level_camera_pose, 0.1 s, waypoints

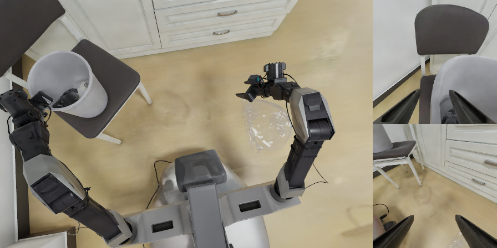R 254 902 325, -53 80 30, 59 9 80, 70. L -538 717 223, -47 63 62, 74 -10 66, 50. Camera 1388, 0 98 18, 100 0 0
R564725331447580530559509580070 L366679306453563562574490566050

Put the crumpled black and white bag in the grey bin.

R564725331447580530559509580071 L368662303452562562574491566050
